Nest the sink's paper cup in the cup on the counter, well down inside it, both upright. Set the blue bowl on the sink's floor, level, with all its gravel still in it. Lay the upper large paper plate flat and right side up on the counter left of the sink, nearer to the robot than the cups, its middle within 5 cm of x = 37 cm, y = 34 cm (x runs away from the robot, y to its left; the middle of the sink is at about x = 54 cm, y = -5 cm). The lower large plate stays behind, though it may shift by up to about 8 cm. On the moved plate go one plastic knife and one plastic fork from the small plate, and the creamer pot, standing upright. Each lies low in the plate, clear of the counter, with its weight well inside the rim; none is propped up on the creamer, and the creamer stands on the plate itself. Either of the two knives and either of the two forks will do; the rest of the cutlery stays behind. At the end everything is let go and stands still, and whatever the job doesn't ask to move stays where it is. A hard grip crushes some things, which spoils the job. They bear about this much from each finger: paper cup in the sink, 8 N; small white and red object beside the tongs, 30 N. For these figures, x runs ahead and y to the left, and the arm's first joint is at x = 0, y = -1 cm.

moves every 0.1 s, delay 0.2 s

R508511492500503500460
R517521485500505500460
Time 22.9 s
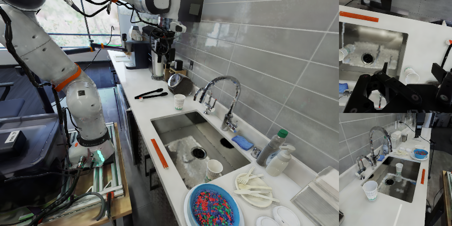C534 R494559445493600503446493584088e403489371

R531538473499510499460
R543550463499513498461
R549558457498515498469
R551561455498516498479
R551561456498517498488
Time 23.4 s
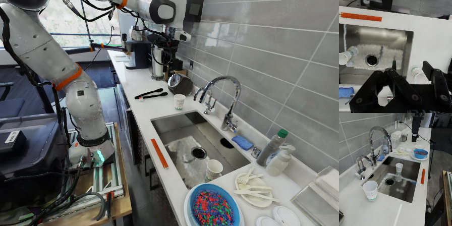C534 R502569438493600504454493588053e406489372

R550560457498517498500
R550559457498517498500
R550559457498517498500
R551559457498517498500
R551559457497517498500
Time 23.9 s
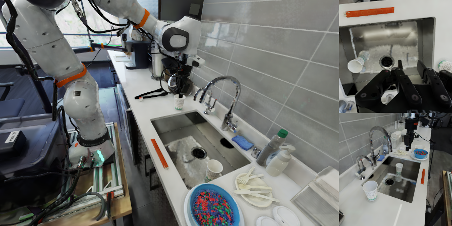C534 R520592422494600504472495596036e417488377

R552559457497516498500
R553559457497516499500
R555559458497516499500
R557559458497517499500
R558560458498517499500
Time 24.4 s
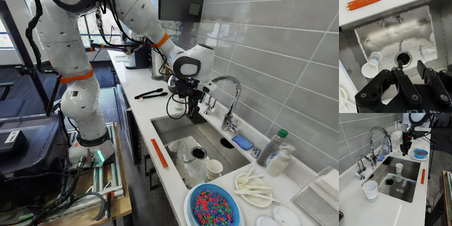C534 R536614406497600503492496600036e436490381

R559560458498517499500
R559561459498517498500
R560561459499517498500
R560562460499517498500
R560562460499517499500
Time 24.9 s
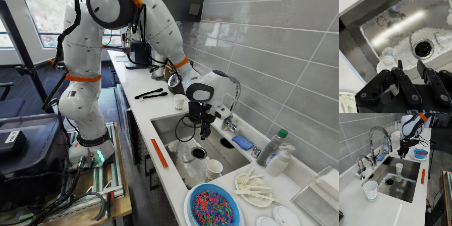C534 R553635390498600501511499599036e459499383

R552559467499515499500
R545557474500512499500
R532552485500508498500
R523547493500505498500
R515537499501504498500
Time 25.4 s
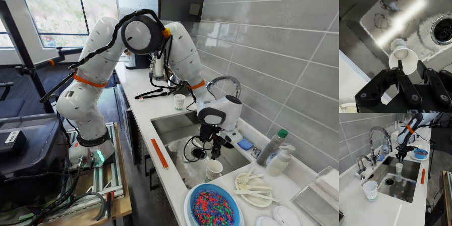C534 R568657376498600500528501596036e479515383

R512528502501503499500
R510516502501502499500
R510507502501502498500
R510501502501502498500
R508499502502502498500
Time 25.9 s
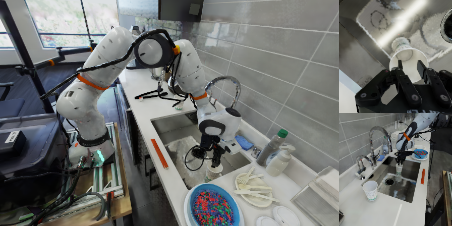C534 R571669375498600499529502596036e486524383

R507499502502502498500
R506500502502502499500
R505500501
R504501501
R502501500
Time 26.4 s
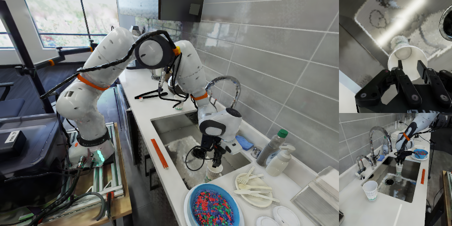C534 R572669375499600499530501595036e486525383

hold
hold
hold
hold
hold
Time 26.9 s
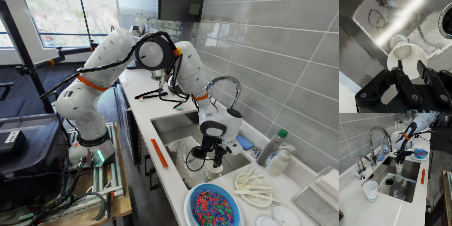C534 R573670375500600500531500595036e487526382

R500508499
R500517497
R500525497
R502530498
R503523498
R504514499
R504506499500499499519
R503500500500499499519
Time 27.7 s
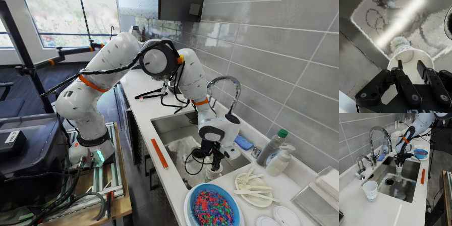C534 R572677375499600500532500595036e490530382

R503498500500499499516
R501499500500499499508
hold
hold
R498500499
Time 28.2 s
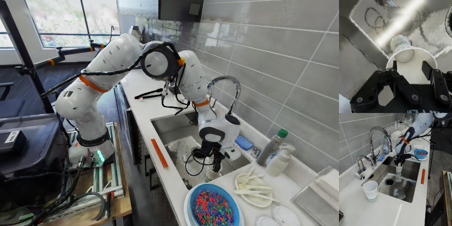C534 R574678375499600500532500595055e490532382

R498500499
R498500499
R498500500
R498500500
R498500500
hold
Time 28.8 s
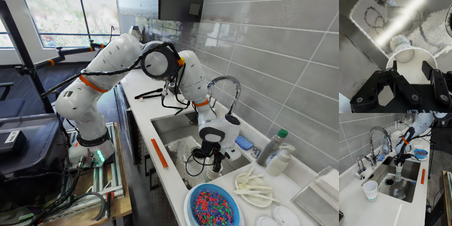C534 R574678375500600500531500595055e490531382

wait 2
R499484501
R498469502
R490450507
R480435513
R462427523
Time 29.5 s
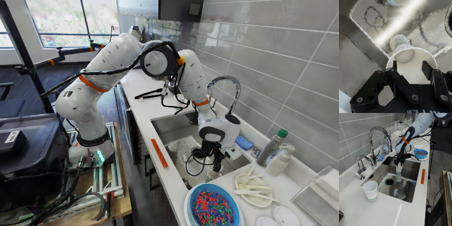C534 R574676375501600500531499595055e489529382

R448425531499501503500
R437426535498501503500
R432427536498502503500
R430429534497502503500
R431429532498502503500
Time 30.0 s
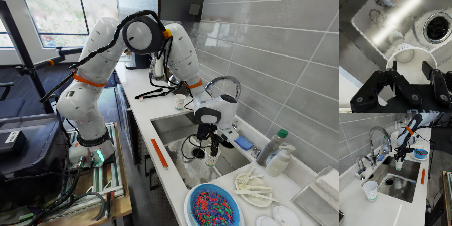C534 R566654385503600502529497596055e475512384

R432430531498503503500
R433430530498503503500
R434430529498503502500
R435430530498503502500
R438432534498503501500
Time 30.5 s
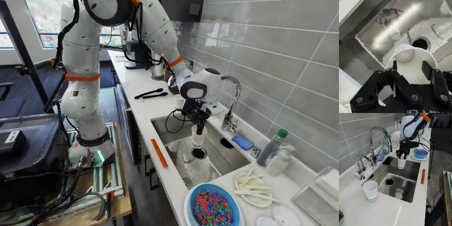C534 R546631399501600502529498596055e451495384

R441434538498503501500
R448439546497503500500
R455444553497503500500
R468454561497503500500
R479463567497503501500
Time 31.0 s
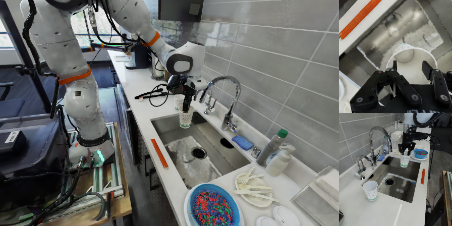C534 R527608416500600503529497596055e428488379

R494474573497503502500
R506483578497504502500
R518493581498504503500
R526501583498504503500
R531506584497504504500
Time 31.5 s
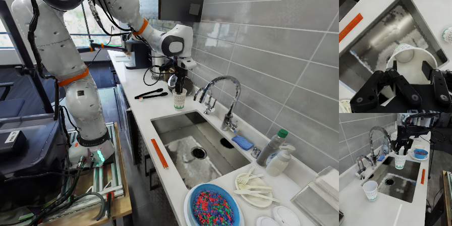C534 R520596442503600502528497596055e424488381

R533508584497504504500
R528509581496504503500
R524509577495504503500
R514509568495504502500
R508508560495504501500
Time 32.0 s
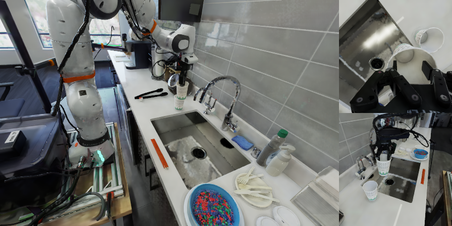C534 R527598473501600504528496596055e440493394

R502507552495503501500
R497506545495503501500
R499504530495504500500
R503502516495504500500
R505500505496504500500
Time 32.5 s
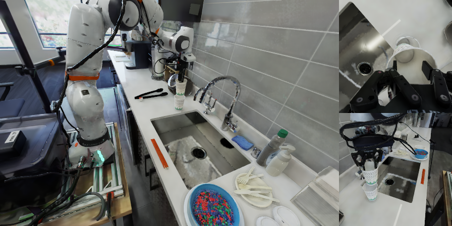C534 R526601494500600504528497596055e450499405

R507498499496504500500
R506498497496504500500
R505498497495504500500
R505499498496503499500
R504500499497502499500
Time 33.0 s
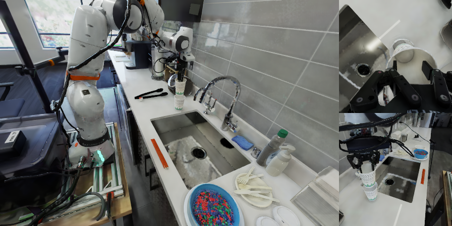C534 R526602497499600503530498595055e451501407

R502501501
hold
hold
hold
hold
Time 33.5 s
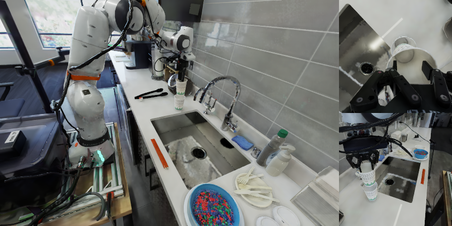C534 R527602497500600500532500595055e452502409

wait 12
R499513499
R499526498
R499540499
R501551501
R503556502
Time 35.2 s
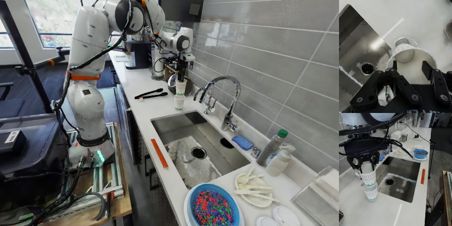C534 R526604496500600499532501595055e453503409

R503557503
R504547504
R503538505
R503529505
R503525505
